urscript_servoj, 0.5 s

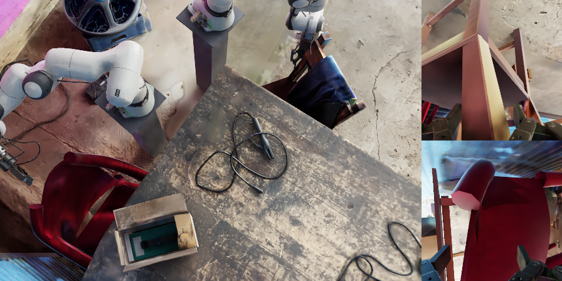R joints 30 -89 -138 -62 4 100 -40, -135 -855 -75, 91 -1 -42, -42 1 -91, 88. L joints 44 87 0 -85 -72 132 -10, 410 482 -328, 39 -59 -71, 84 54 1, 70. Camera 671 -555 2015, -15 18 -97, 75 66 0
servoj([0.5269, -1.5519, -2.4153, -1.0886, 0.0739, 1.7406, -0.6962]) # right
rq_move(0) # right
servoj([0.7629, 1.5147, 0.0013, -1.4920, -1.2626, 2.3067, -0.1732]) # left
rq_move(51) # left

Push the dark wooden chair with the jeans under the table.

servoj([0.5269, -1.5519, -2.4153, -1.0888, 0.0738, 1.7415, -0.6962]) # right
servoj([0.7663, 1.5068, -0.0553, -1.5374, -1.2683, 2.3012, -0.1423]) # left
rq_move(53) # left
